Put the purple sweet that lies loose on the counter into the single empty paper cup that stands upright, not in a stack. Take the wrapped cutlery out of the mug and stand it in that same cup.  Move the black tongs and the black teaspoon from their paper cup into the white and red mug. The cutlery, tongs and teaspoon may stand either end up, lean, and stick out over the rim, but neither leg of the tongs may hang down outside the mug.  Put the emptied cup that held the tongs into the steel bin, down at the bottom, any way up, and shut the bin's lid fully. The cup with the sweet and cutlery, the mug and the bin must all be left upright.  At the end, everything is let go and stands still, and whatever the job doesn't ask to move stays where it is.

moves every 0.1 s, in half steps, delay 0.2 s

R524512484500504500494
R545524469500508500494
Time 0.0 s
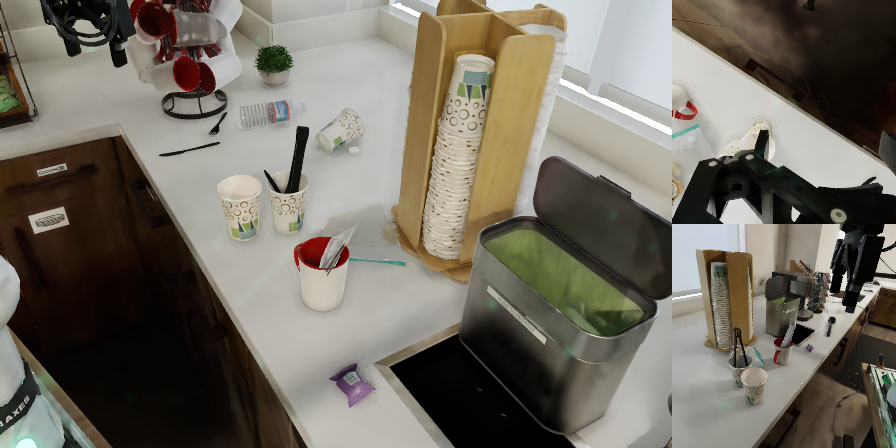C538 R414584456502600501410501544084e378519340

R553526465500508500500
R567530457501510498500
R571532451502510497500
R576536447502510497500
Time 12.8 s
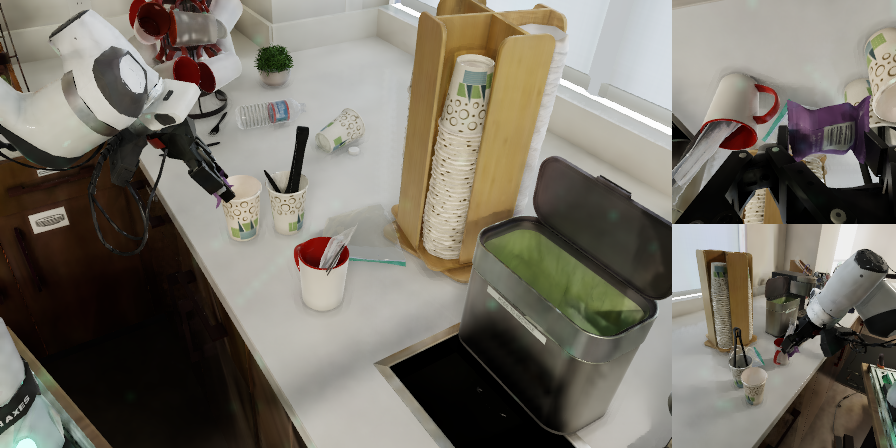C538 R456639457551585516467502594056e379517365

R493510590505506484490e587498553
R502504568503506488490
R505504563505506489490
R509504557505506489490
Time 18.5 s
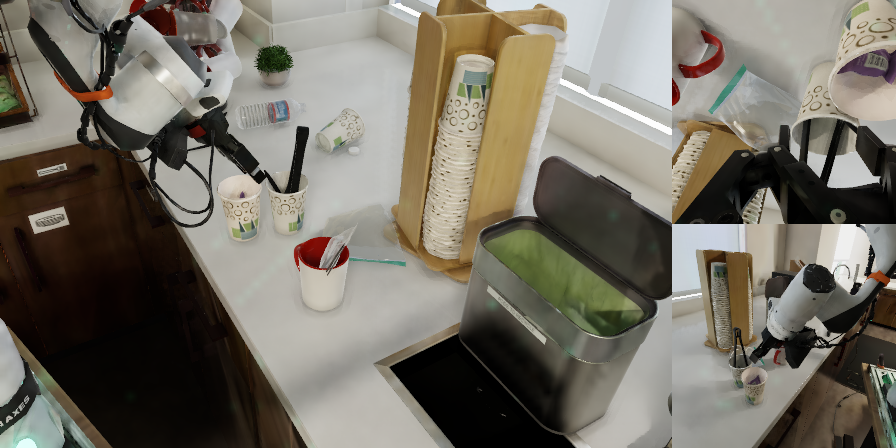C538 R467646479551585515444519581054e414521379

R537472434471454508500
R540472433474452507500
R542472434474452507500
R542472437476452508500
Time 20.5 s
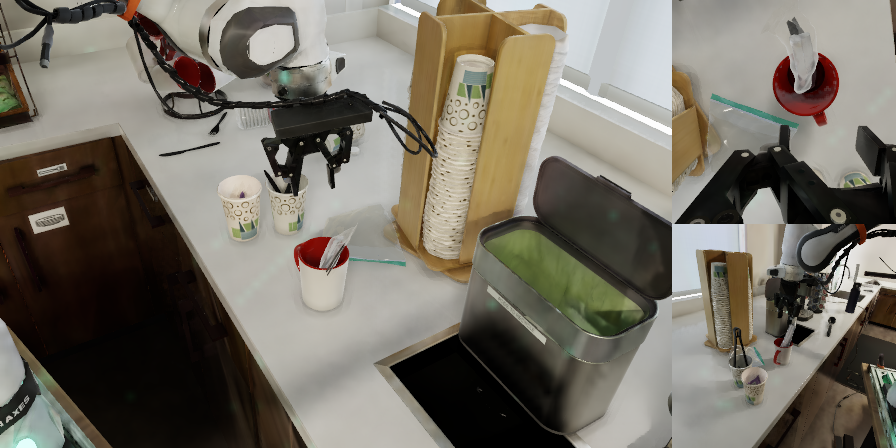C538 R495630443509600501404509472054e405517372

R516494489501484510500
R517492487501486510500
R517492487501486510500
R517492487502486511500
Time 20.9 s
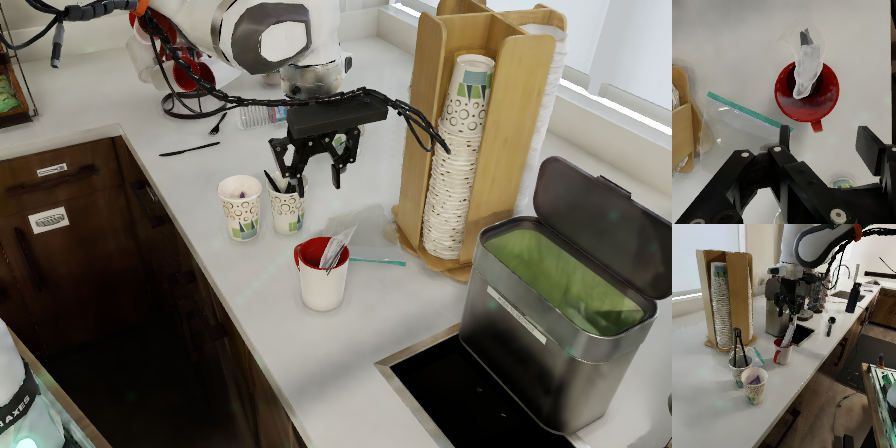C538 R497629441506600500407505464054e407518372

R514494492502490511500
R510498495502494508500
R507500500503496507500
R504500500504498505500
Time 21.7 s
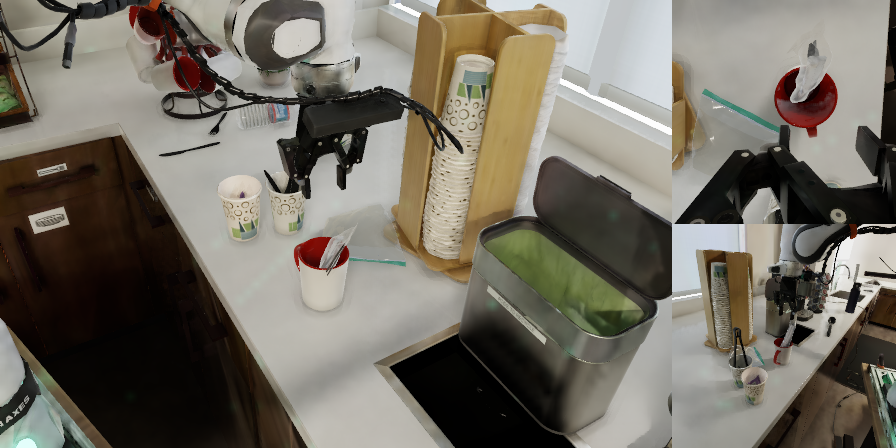C538 R499628439502600499410501457054e409518372

hold
hold
hold
hold
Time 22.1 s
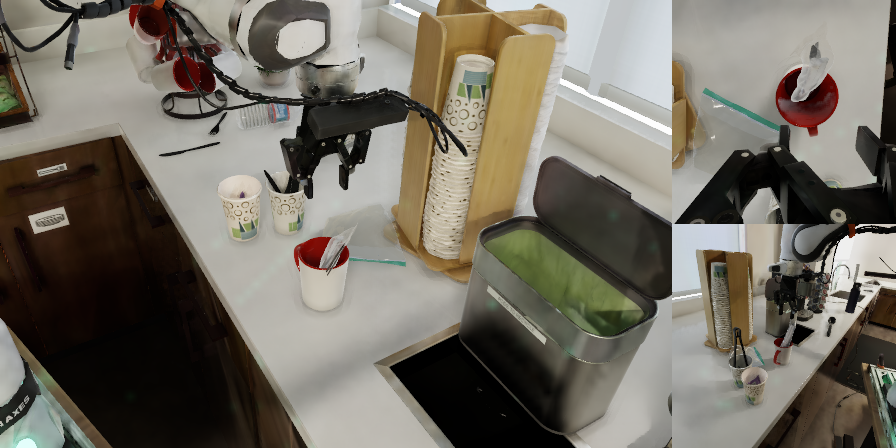C538 R500628439500600501410501457054e410518372

hold
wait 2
R511508471498504499500
R521516445498506499500
R524522432498508499500
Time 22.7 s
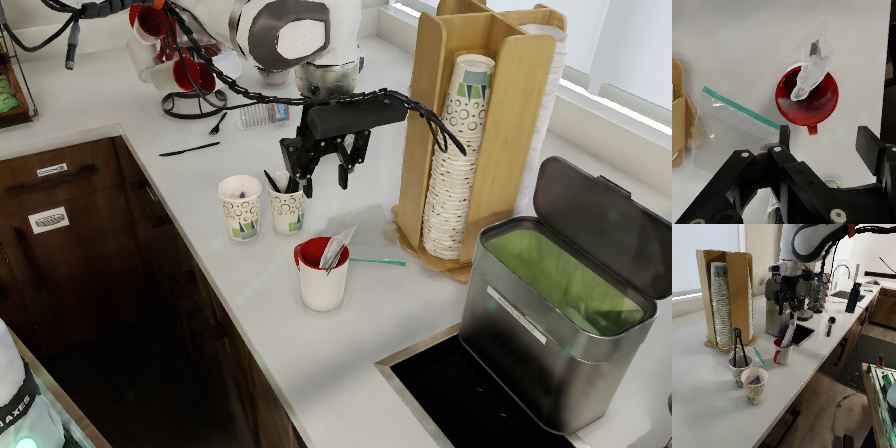C538 R500628439500600501410500457054e410518372

R520548435
R514572447
R509584463
R505596477
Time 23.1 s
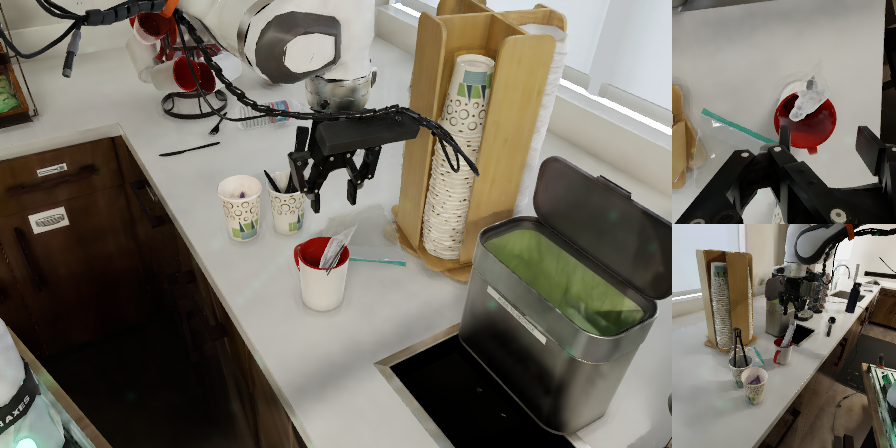C538 R503631431499600500408499461054e412518371

R507600485
R506584490
R507568493
R507548493499502494500
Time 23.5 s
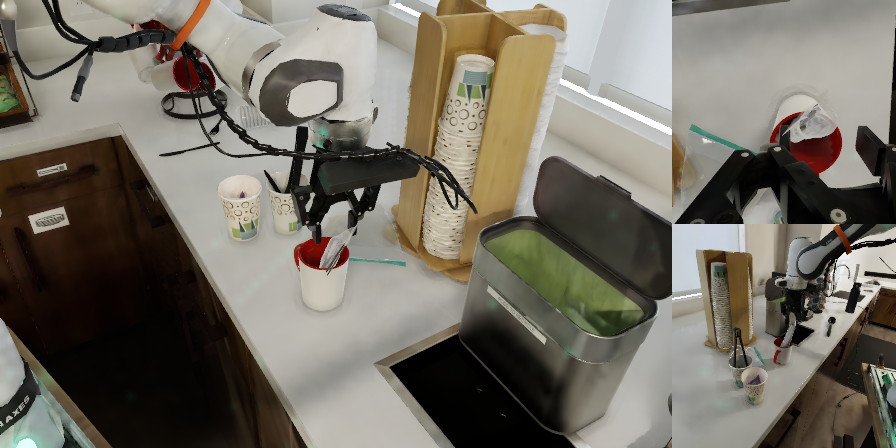C538 R503644428498600501408498460054e417520371

R506532494499502494500
R505520492497502493500
R505512492497502493500
R505508492498502492500
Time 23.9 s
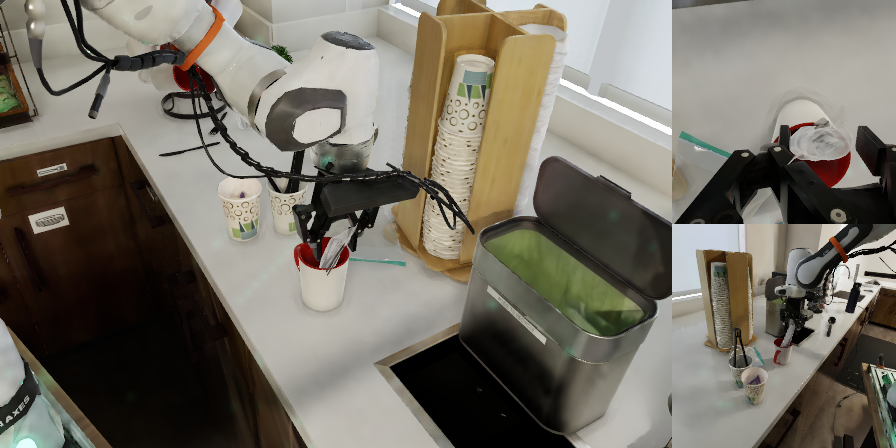C538 R503651428497600502409498460054e422521371

R504506493498502492500
R504506493497502493460
R503508492497502493460
R502506494497502493460
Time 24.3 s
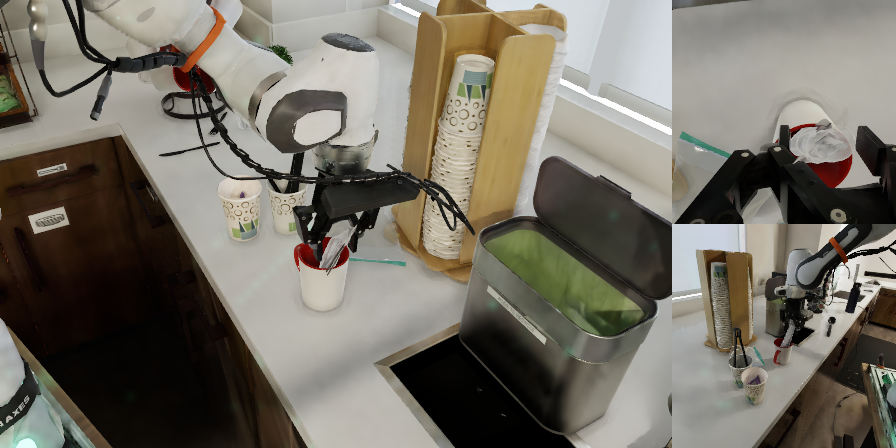C538 R504651428497600502408498460052e422522371

R499504494498502496460
R497502498499502497469
R497498501498500499478
R497496501498500499487
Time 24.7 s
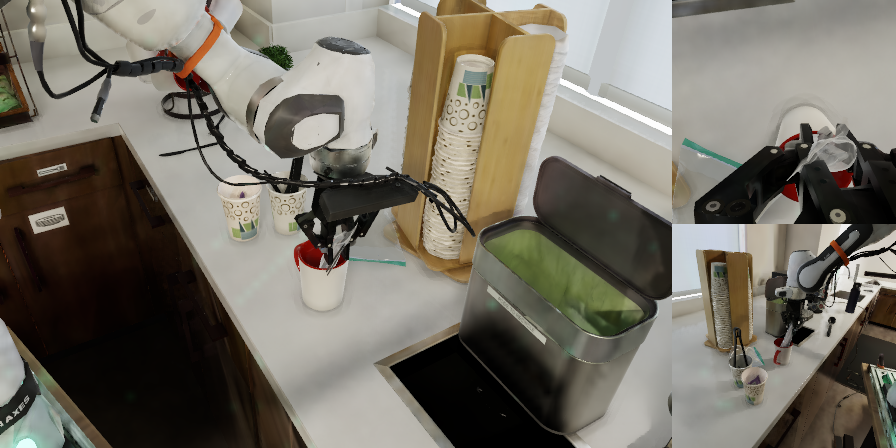C538 R504652427500600501408500461017e422522371

R497496501500500500487
R498496499500500500487
hold
hold
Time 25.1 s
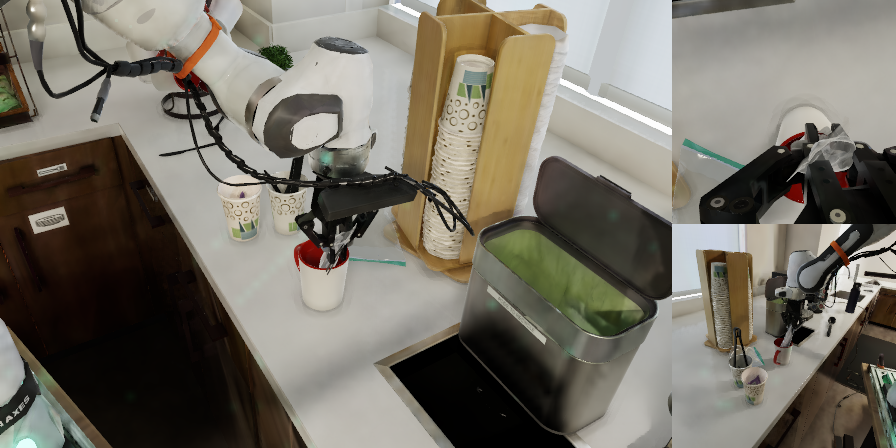C538 R504652427500600500408500461013e422521371

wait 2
R499474497
R500450496
R500410493
R501376491
R502354489
R502346489
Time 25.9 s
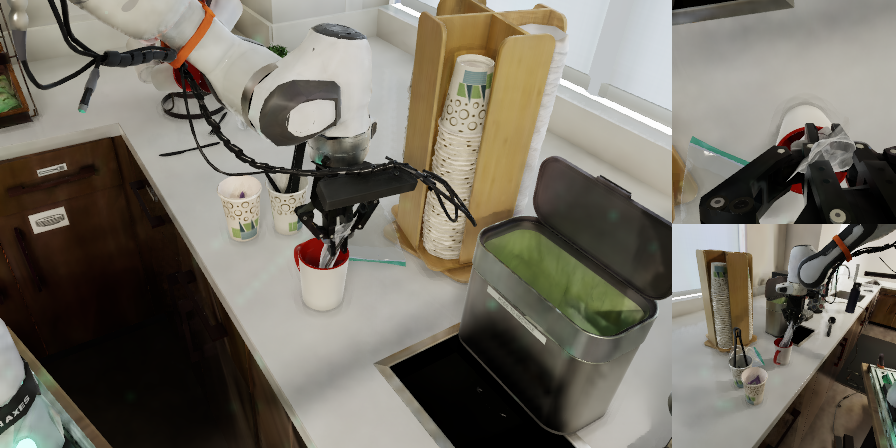C538 R504646426501600500407501462013e417520371

R479362508500512507490
R457380527499526513490
R438424546498540515490
R428458561497546517490
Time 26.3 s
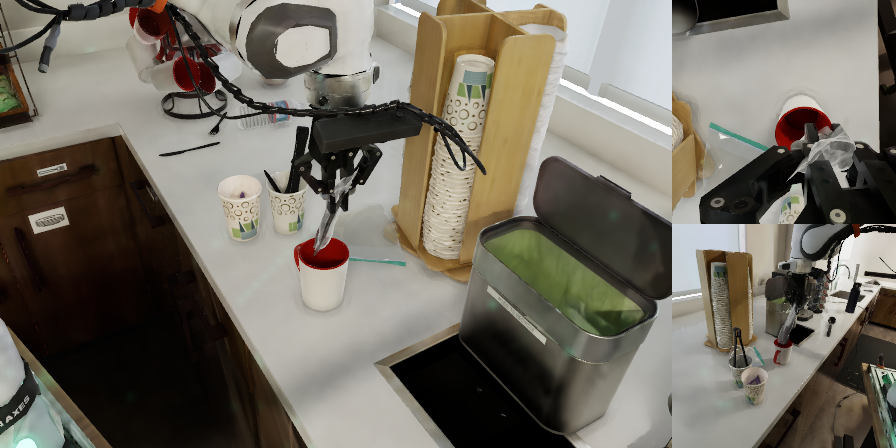C538 R504626425502600499407502464013e406517370

R424484568495548518490
R425496571494550520490
R429496571493552519490
R431494572493552519490
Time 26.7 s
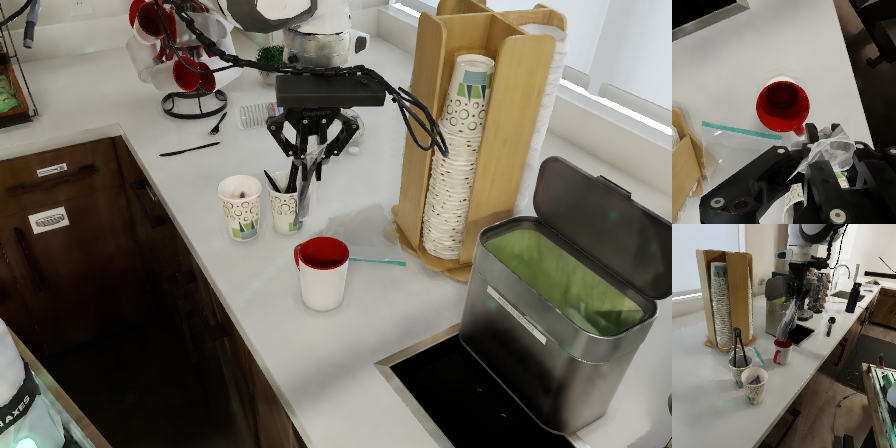C538 R492616433496600497401495488013e400517370

R435494577493552519490
R438494579493552519490
R444494585490552520490
R447494587489552521490
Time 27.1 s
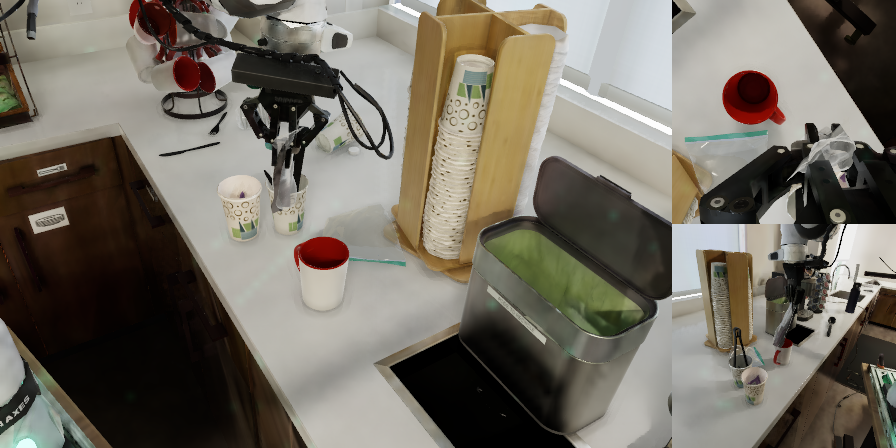C538 R481616441489599494402490515013e400517372

R453494593487552520490
R457494598487552520490
R463494600487552520490
R467494600484552521490
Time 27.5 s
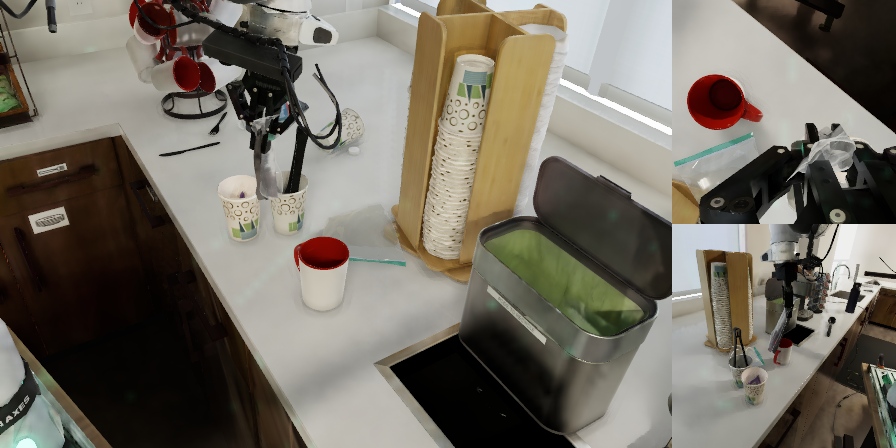C538 R472615452482598492410487542013e404518374

R474494602483550520490
R480494603481550519490
R488494606479548518490e608554561
R491494608478548517490e604562571
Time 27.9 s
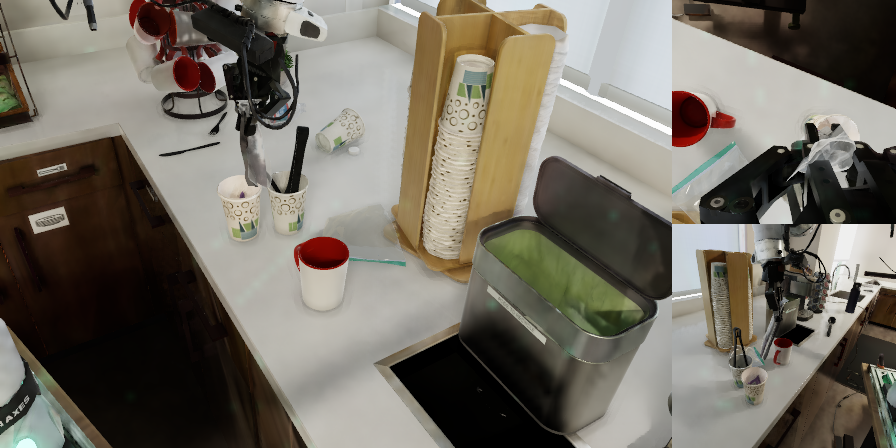C538 R465614465474596491426486566013e413520377

R495496606476546516490
R498498596476542516490
R504500576481534514490
R509500565483528513490
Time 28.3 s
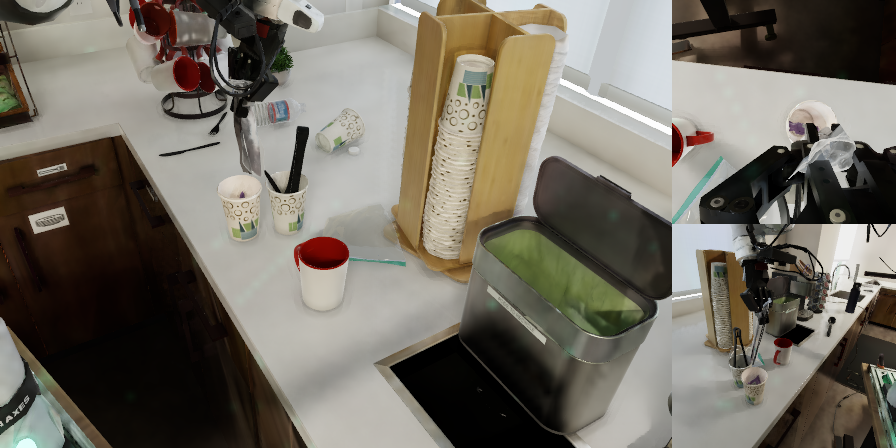C538 R460613479467594490445490583013e424526385

R511500554485524512490
R510498549486522510490
R511500542487518509490
R511500535489514507490
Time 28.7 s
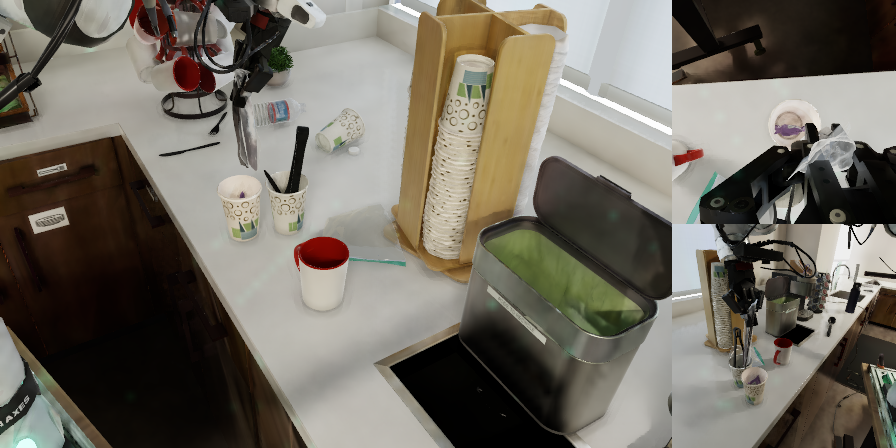C538 R459613488462592488457494590013e430531391

R512500529491512506490
R512500526491510506490
R511500524491510506490
R511502524491510506490
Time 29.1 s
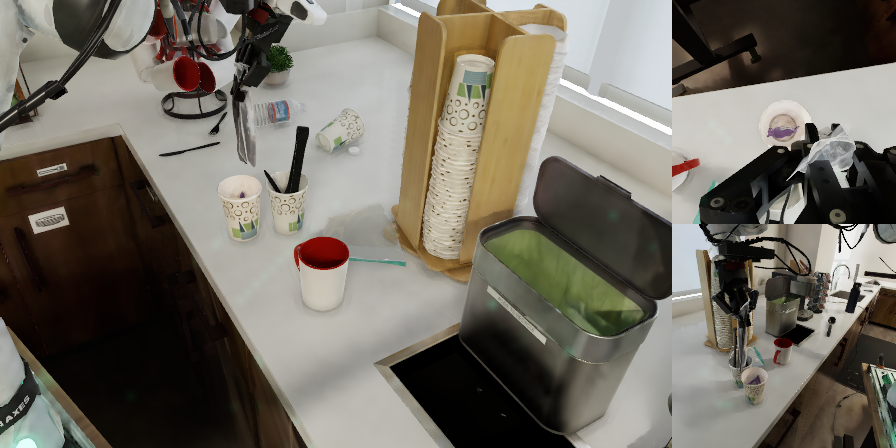C538 R458613493459590488466497594013e433536396

R510504521492508505490
R512504515494506506490
R514504509495504504490
R514502504497502505490
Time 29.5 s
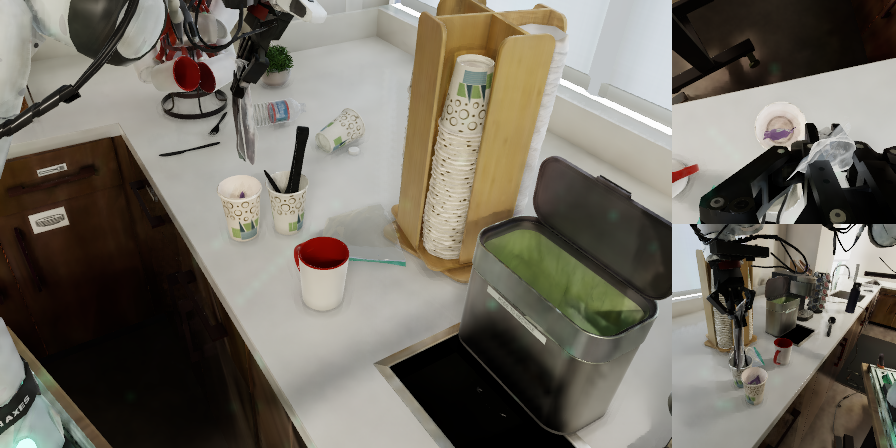C538 R457612496457590487470499595013e434538398

R515502502
R513502501
R512504503
R508502505
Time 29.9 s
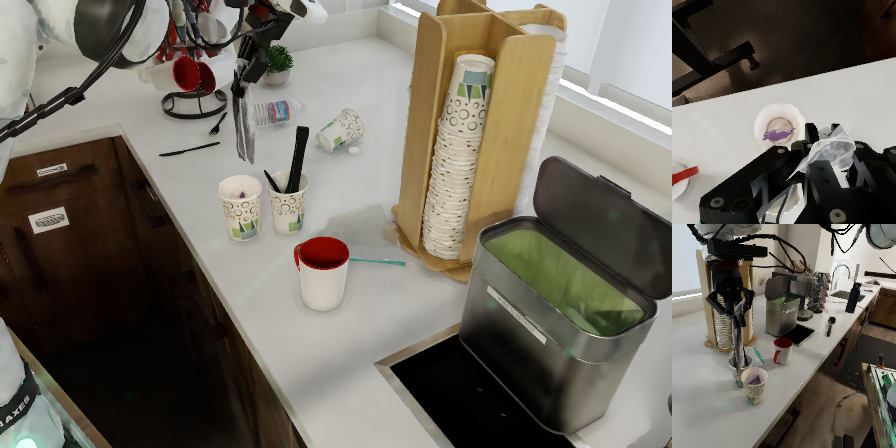C538 R457612496457589487471500596013e435539399

R504500505
R501498503
R499496502
R498496499
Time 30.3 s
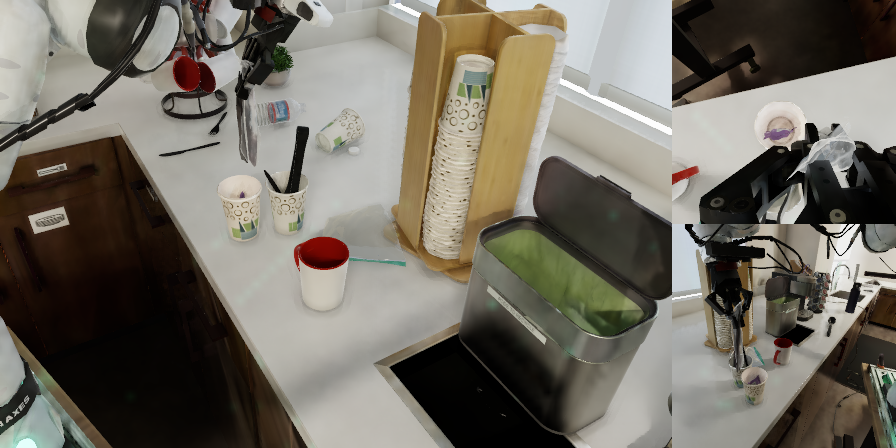C538 R459613497455588486471500596013e437541400

hold
hold
R500500496
hold
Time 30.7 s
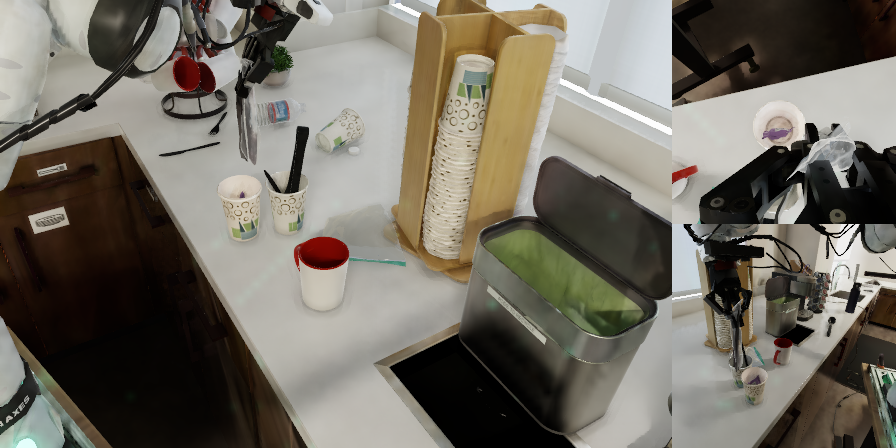C538 R459613497455588486471500596013e437541400

hold
hold
hold
hold
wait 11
